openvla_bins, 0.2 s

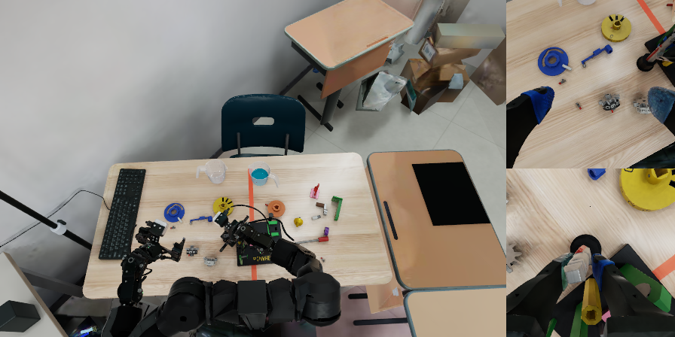R -101 255 1207, -38 18 91, 59 -70 39, 16. L -283 229 1062, 30 -25 92, 91 35 -21, 92. Camera 1242, -2 -50 -87

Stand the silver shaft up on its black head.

129 126 126 128 128 128 0 128 128 128 128 128 128 255
